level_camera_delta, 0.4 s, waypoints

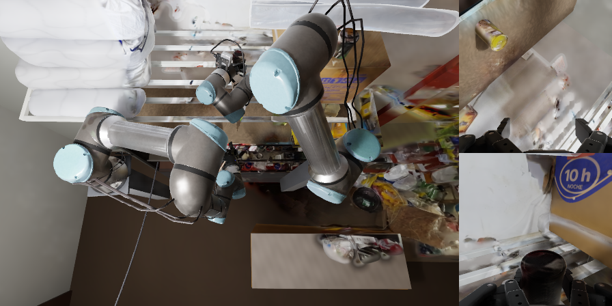R 39 801 673, 41 40 82, 89 0 -45, 53. L -30 1086 390, -23 22 95, -69 -72 0, 88. Camera 1434, 0 96 28, 100 0 0

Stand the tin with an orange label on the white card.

R500516500500500500459 L499501500500500500500
